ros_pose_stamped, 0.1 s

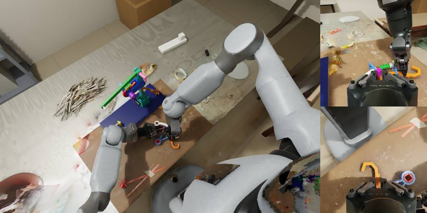R 302 -57 24, -22 15 -96, 52 85 1, 12. L 381 -53 49, -18 -85 -50, -98 21 1, 12. Camera 138 129 960, 36 -24 -90, -55 -83 0
right_pose: {position: {x: 0.3024, y: -0.0573, z: 0.0239}, orientation: {x: -0.268, y: -0.954, z: -0.041, w: 0.126}}
right_gripper: {position: 0.0116}
left_pose: {position: {x: 0.3808, y: -0.0534, z: 0.0485}, orientation: {x: 0.547, y: -0.672, z: 0.312, w: 0.391}}
left_gripper: {position: 0.0121}

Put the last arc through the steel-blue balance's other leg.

right_pose: {position: {x: 0.3023, y: -0.0574, z: 0.0239}, orientation: {x: -0.268, y: -0.954, z: -0.042, w: 0.126}}
right_gripper: {position: 0.0000}
left_pose: {position: {x: 0.3799, y: -0.0534, z: 0.0427}, orientation: {x: 0.548, y: -0.671, z: 0.311, w: 0.391}}
left_gripper: {position: 0.0000}
